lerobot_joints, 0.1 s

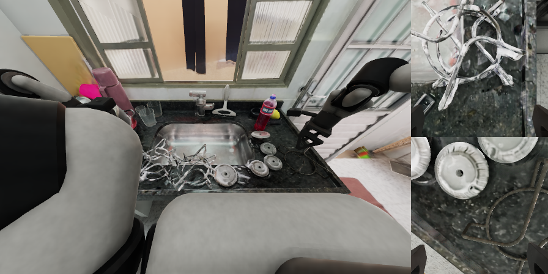R joints -105 71 -103 -101 52 53 -53, 361 -323 151, -6 16 -98, 69 -71 -16, 77. L joints -39 129 -42 -124 40 -22 -72, 321 354 217, -1 -43 -90, -100 1 0, 80. Torso joints 699. Base. Camera 64 58 488, 69 -1 -72, 0 -100 1
{"right_j1.pos": -104.9, "right_j2.pos": 71.0, "right_j3.pos": -103.1, "right_j4.pos": -101.0, "right_j5.pos": 52.0, "right_j6.pos": 52.7, "right_j7.pos": -53.3, "right_grip.pos": 86, "left_j1.pos": -39.4, "left_j2.pos": 129.1, "left_j3.pos": -41.6, "left_j4.pos": -123.7, "left_j5.pos": 40.1, "left_j6.pos": -22.3, "left_j7.pos": -71.9, "left_grip.pos": 88, "t1.pos": 698.7, "forward.pos": 0.0, "left.pos": 0.0, "turn_left.pos": 0.0}

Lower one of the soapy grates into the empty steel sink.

{"right_j1.pos": -104.9, "right_j2.pos": 71.3, "right_j3.pos": -101.5, "right_j4.pos": -106.3, "right_j5.pos": 50.4, "right_j6.pos": 53.0, "right_j7.pos": -53.4, "right_grip.pos": 87, "left_j1.pos": -39.4, "left_j2.pos": 129.1, "left_j3.pos": -41.6, "left_j4.pos": -123.7, "left_j5.pos": 40.1, "left_j6.pos": -22.3, "left_j7.pos": -71.9, "left_grip.pos": 88, "t1.pos": 698.7, "forward.pos": 0.0, "left.pos": 0.0, "turn_left.pos": 0.0}
